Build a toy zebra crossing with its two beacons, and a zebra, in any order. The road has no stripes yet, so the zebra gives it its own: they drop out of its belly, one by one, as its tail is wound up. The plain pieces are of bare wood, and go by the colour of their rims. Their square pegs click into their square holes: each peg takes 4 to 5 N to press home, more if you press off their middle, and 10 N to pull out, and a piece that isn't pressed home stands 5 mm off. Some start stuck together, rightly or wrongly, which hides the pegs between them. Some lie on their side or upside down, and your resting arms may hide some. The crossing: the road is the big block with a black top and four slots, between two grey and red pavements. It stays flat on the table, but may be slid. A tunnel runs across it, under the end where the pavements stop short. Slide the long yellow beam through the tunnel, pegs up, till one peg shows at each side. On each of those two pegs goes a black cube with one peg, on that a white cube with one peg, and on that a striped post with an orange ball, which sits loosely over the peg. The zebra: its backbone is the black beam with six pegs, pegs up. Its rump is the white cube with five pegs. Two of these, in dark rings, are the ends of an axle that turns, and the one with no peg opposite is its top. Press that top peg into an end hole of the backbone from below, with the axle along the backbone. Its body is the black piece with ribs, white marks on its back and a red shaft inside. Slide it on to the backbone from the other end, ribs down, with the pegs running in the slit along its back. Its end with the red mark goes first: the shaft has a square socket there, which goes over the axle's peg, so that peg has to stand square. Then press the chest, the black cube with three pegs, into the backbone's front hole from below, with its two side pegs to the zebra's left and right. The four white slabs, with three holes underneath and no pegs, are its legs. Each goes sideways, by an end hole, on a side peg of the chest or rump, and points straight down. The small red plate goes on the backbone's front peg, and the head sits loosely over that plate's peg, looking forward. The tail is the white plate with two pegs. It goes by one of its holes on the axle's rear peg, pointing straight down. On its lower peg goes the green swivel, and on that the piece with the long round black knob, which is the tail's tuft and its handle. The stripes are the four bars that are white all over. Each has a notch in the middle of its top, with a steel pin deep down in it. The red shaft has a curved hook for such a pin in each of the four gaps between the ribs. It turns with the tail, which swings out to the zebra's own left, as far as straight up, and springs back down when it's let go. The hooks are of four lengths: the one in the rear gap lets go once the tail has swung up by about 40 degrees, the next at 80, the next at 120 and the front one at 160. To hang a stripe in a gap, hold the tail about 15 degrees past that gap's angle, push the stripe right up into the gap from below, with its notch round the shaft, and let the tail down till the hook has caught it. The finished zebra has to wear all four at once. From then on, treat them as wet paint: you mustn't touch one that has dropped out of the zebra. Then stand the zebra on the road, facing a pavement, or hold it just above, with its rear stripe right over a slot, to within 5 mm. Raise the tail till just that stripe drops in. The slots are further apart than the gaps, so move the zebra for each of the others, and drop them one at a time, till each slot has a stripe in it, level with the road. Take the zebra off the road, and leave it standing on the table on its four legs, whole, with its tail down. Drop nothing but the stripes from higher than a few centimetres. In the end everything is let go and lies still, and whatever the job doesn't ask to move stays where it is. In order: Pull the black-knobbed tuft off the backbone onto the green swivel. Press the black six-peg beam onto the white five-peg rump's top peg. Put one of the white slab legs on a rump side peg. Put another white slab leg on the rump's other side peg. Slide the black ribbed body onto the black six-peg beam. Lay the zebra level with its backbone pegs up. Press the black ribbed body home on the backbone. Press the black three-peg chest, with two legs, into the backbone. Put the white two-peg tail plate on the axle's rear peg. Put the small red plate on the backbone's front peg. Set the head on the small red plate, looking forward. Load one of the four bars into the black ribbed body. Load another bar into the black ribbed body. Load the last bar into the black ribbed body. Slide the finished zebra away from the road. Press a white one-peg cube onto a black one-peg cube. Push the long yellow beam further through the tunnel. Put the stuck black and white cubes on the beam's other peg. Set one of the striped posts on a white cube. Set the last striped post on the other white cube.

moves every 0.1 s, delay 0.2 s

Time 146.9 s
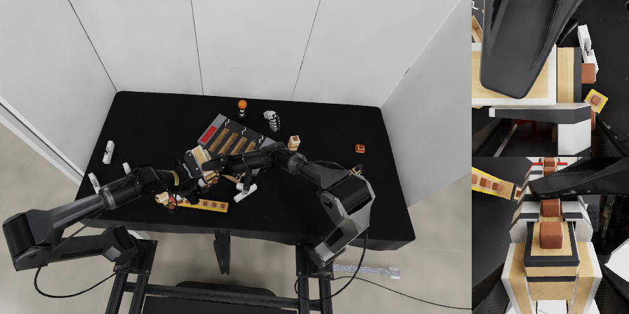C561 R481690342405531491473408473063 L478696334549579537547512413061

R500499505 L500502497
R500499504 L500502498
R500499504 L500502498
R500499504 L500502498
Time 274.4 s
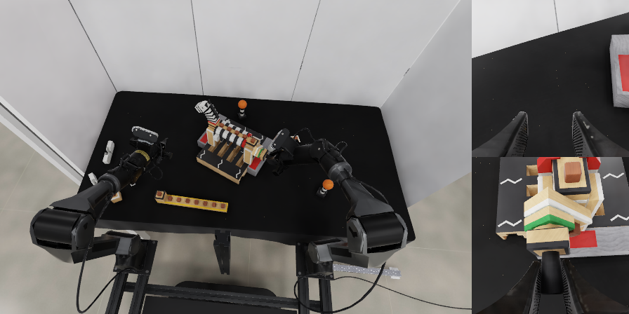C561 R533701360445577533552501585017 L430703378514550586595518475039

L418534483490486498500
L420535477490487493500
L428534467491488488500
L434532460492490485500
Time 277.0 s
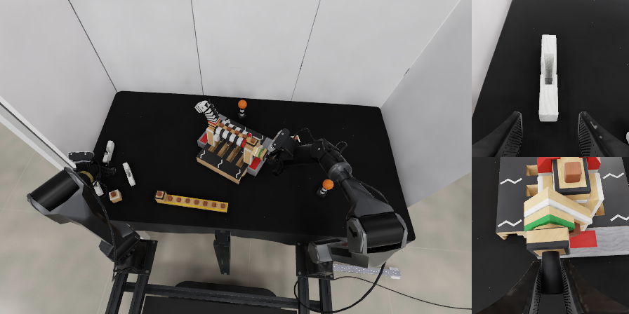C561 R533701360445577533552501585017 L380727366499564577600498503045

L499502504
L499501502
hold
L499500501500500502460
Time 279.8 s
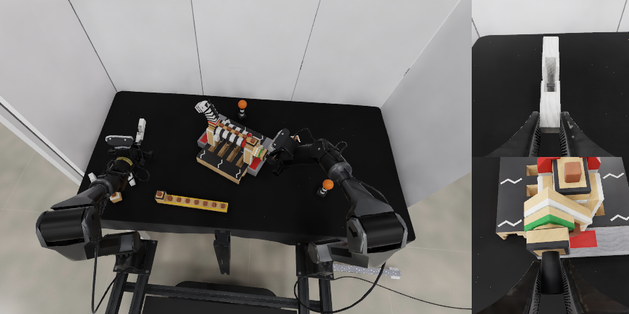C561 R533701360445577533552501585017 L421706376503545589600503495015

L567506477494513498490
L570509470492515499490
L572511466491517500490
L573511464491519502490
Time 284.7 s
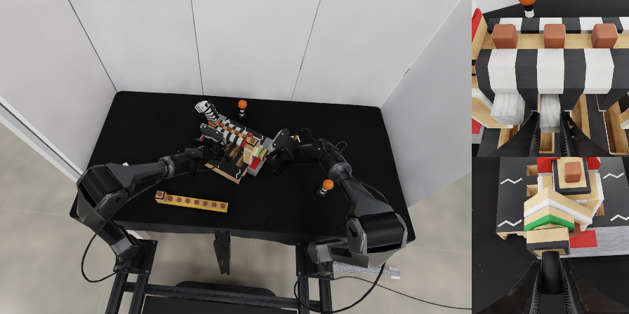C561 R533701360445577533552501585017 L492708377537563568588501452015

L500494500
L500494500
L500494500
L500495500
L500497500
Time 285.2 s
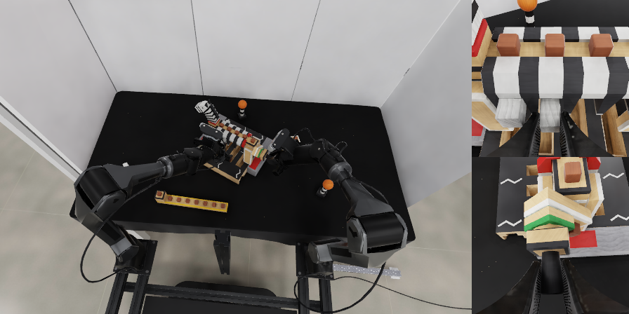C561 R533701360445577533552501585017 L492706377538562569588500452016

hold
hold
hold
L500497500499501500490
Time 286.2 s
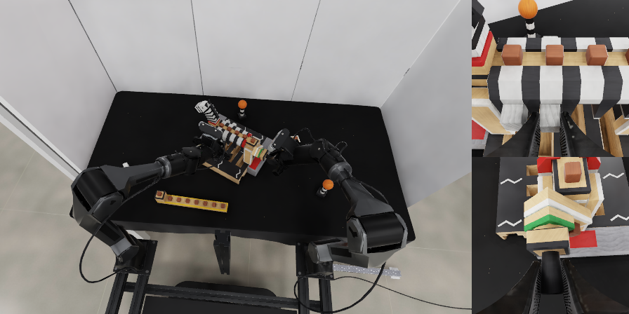C561 R533701360445577533552501585017 L492704377539561569587500451016

L500498500
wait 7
L501497500
L501497500
L501498500
L501498500
L501498500
L501497500
L501498500
L501498500
L500498500
L500498500
hold
hold
hold
hold
R499503498
R498506496
R497510494
R497514494
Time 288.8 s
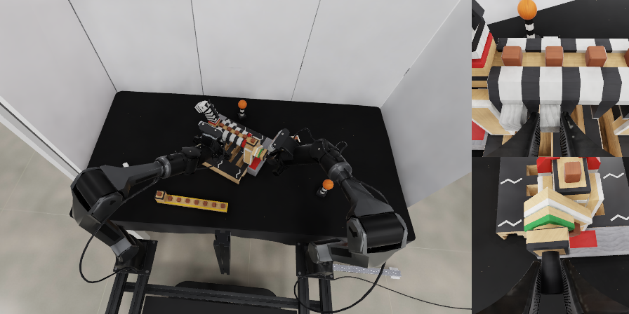C561 R533701360445577533552501585017 L492704377539561569587500451016

R497514496
R498513497
R498509499
R499507499
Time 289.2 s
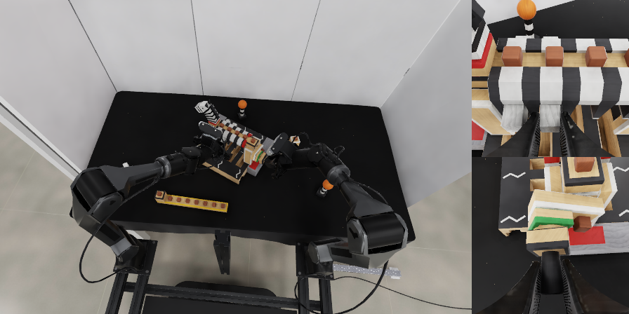C561 R532705358445577533552501585017 L492704377539561569587500451016

R499505500
R499504500
R499504499
R499504500
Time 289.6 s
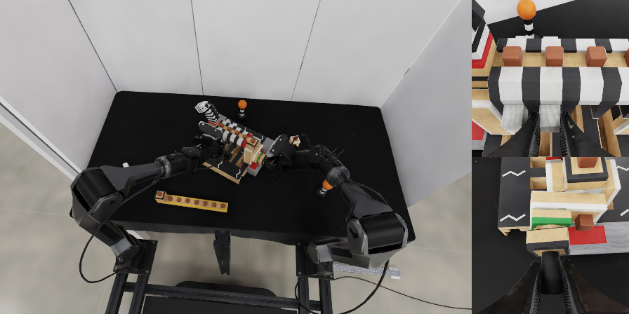C561 R532705358445577533552501585017 L492704377539561569587500451016

R499504500
R499502500
hold
hold
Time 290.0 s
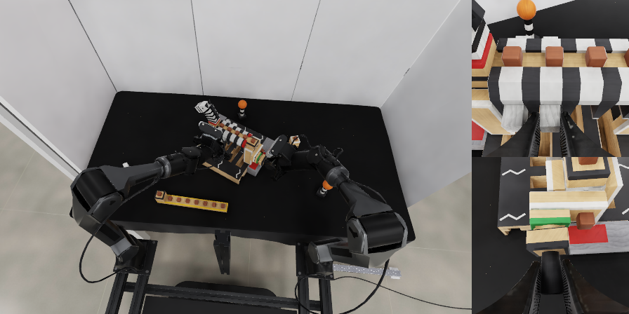C561 R532706358445577533553501585017 L492704377539561569587500451016

hold
L500500500500500500514
L500499500500500500509
L500500500500500500507
L500506500
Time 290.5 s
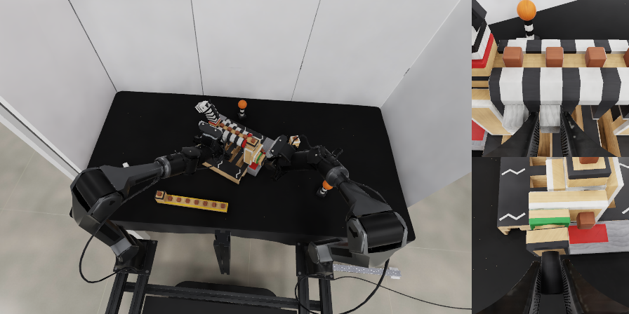C561 R532707358445577533553501585017 L493702377540559570587499451025

L499509499
L499508499
L500508499
L499508499
L497506495
L495504492
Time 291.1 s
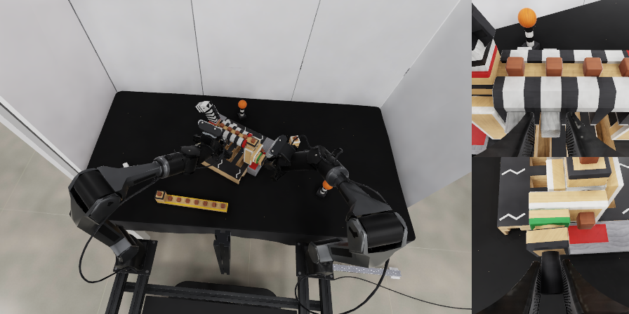C561 R532707358445577533553501585017 L493702377540559570587499451025

L493503487
L491498483
L493495483
L494494486
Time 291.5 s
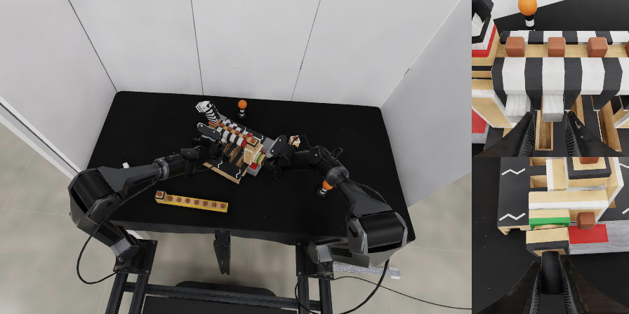C561 R532707358445577533553501585017 L491704374539561569587499451025

L497494492
L499495495
L500495497
L500495498
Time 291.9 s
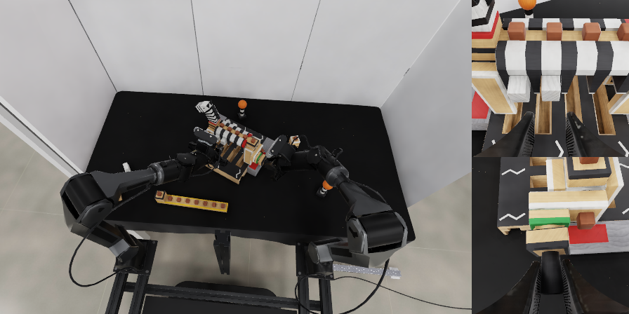C561 R532707358445577533553501585017 L489704371539561569587499451025

L500495498
L500495498
L500496499
L500498499
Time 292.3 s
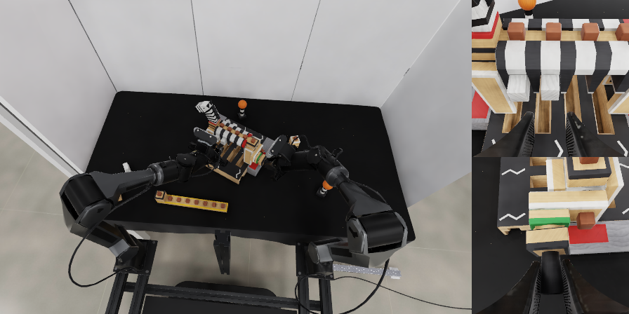C561 R532707358445577533553501585017 L489703371540561569587499451025

hold
hold
hold
hold
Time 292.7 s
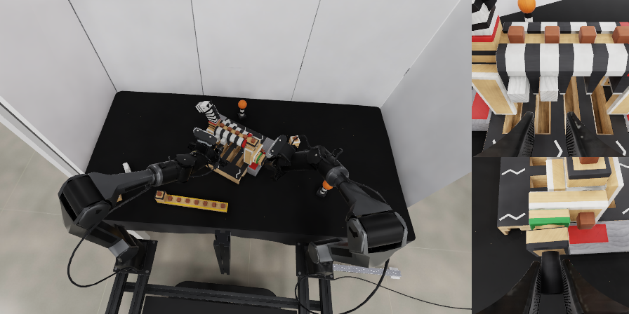C561 R532707358445577533553501585017 L489703370540560569587499451025

L490504499499496500500
L480508497497492500500
L457515492495482499500
L439521488494474498500
L423524484494467496508
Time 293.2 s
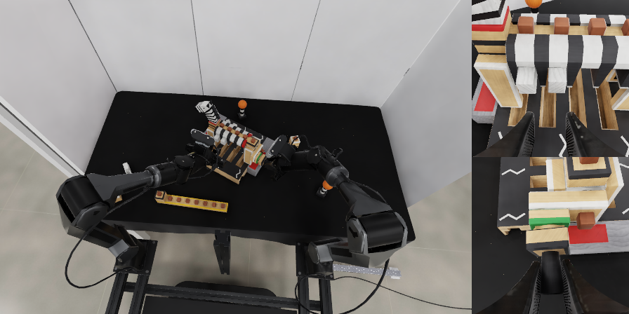C561 R532707358445577533553501585017 L484705369535562571590499456025

L416523481495464495508
L413521478498464496512
L413521475499464497508
L415523470500465499510
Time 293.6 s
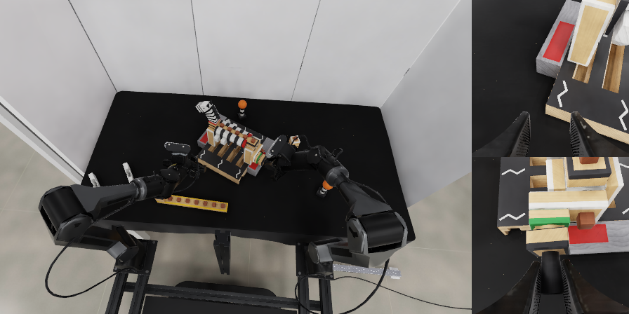C561 R532707358445577533553501585017 L458712362510565575599494492035

L417524467500467500507
L420526462500469502500
L423527460499472504500
L437523464499477505500
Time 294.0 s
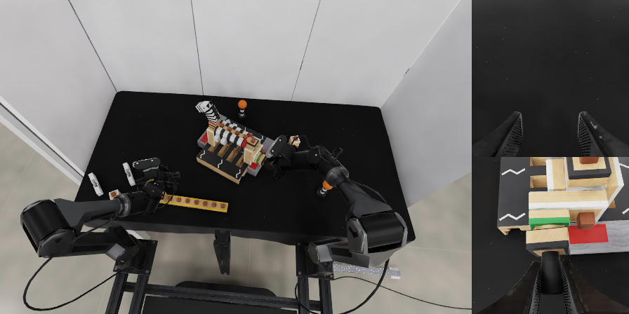C561 R532707358445577533553501585017 L431720351483565574596494527045

L450518470499482505500
L470509482499489503500
L484504491500494502500
L492501497500497501500
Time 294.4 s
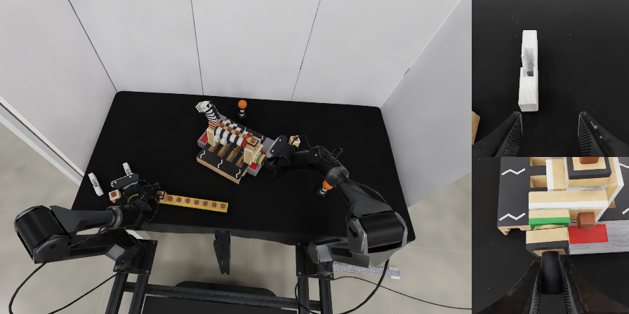C561 R532707358445577533553501585017 L414726341465564568589499546045

L494501498
L496501498
L497501498
L497501499
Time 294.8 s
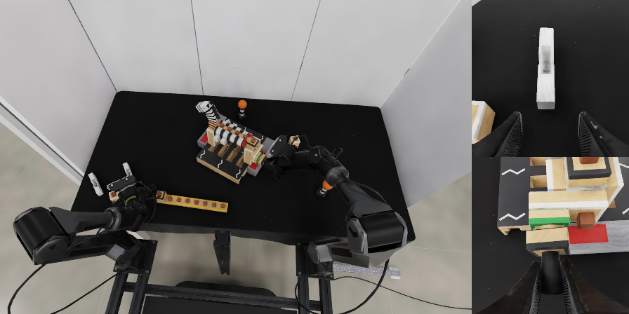C561 R532707358445577533553501585017 L413726341464564568588499548045

L497501499
L498501499
hold
hold
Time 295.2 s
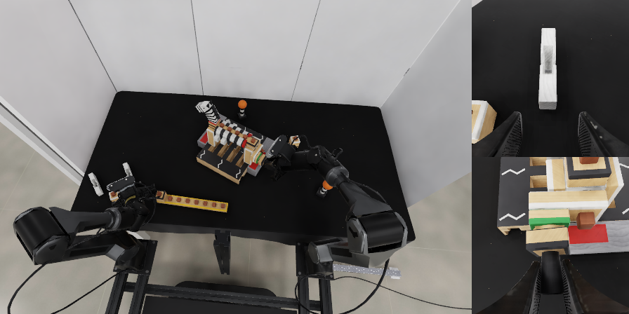C561 R532707358445577533553501585017 L413726341463564568587499549045

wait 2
L496504506
L492509511500500501500
L494512514
L499513513
L501511510499502498500
L501509506
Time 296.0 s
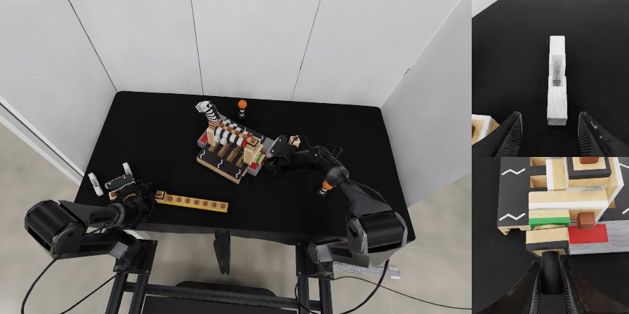C561 R532707358445577533553501585017 L409728344460562567587501550045

L502506503
L503504501
L503503500498501499460
L502503500498501499460
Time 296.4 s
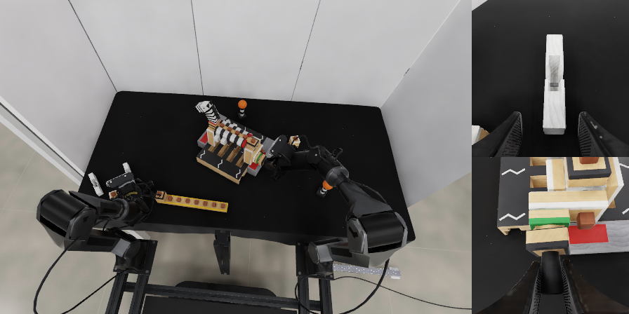C561 R532707358445577533553501585017 L409730346461563568587500549045

L502503500498501499469
L502502500499501499485
L503502500499501499485
L502502500499500499485
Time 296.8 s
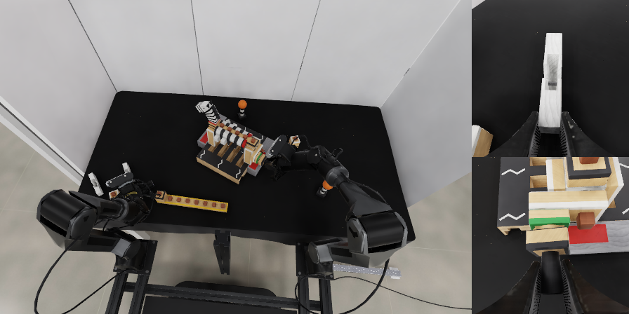C561 R532707358445577533553501585017 L408730346461563567587500550016

L502502500
L502502500
L502502500
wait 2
L501496500
L501492500
L506484502500503500490
L509477504500504500490
L526474515502511501490
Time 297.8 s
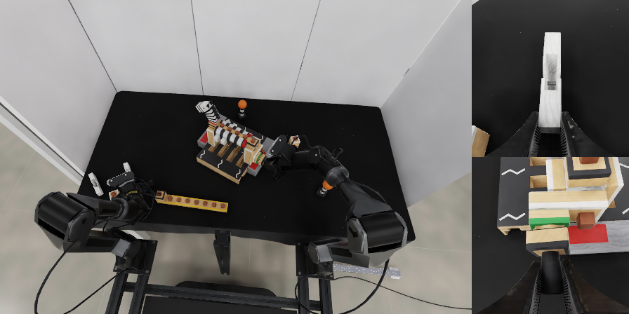C561 R532707358445577533553501585017 L410729346463565566588500548016

L541475522502517502490
L561478527503525501490
L573479528503529501490
L581483521503530501490
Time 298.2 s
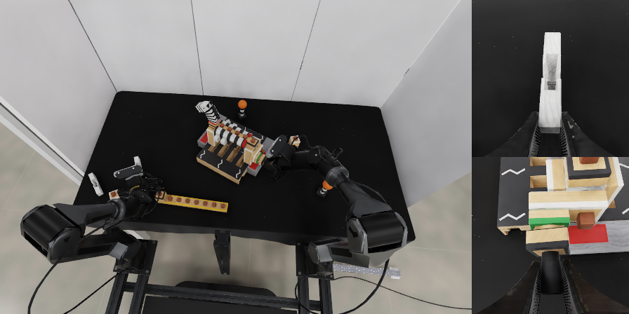C561 R532707358445577533553501585017 L423723352477566572595499531016

L585485516503531502490
L586485507504531502490
L587485501504531502490
L585486493505530502490
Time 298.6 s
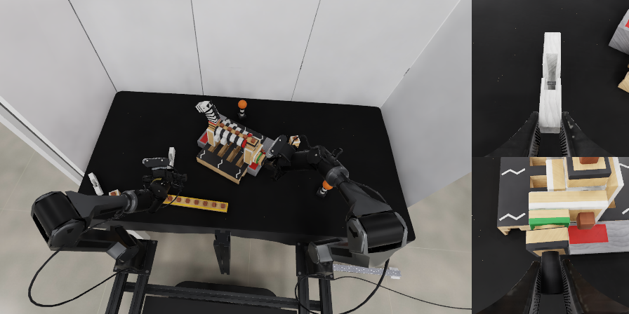C561 R532707358445577533553501585017 L452720357504565576600498496016

L582486488505529502490
L566488489505523501490
L552489492505518501490
L531491501504510501490
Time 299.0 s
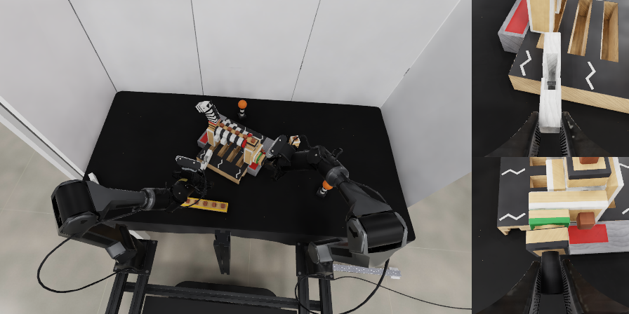C561 R532707358445577533553501585017 L479717353529564571593499464016

L517492508504505501490
L510493516504501500490
L509494521503500500490
L511494529503499500490
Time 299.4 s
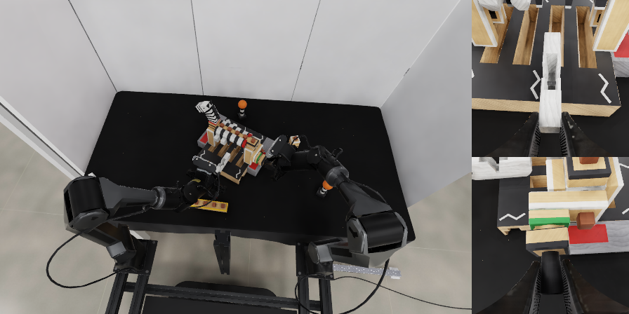C561 R532707358445577533553501585017 L489717353535564568589500454016

L513493533503499500490
L515493536504499500490
L515494537504500501490
L514493535504500501490
